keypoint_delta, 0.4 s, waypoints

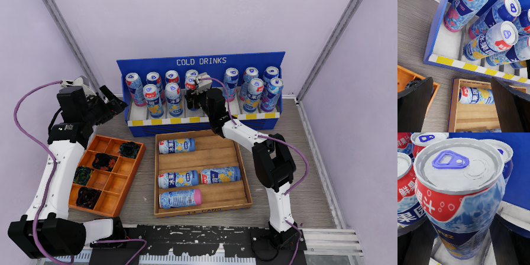R -37 654 649, -50 4 86, 86 0 50, 65. L -324 574 497, 3 44 90, 87 -45 19, 79. Camera 892, -1 83 56, 100 2 0

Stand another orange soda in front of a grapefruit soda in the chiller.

R504559492530530513469530478 L500500500504498501496502499
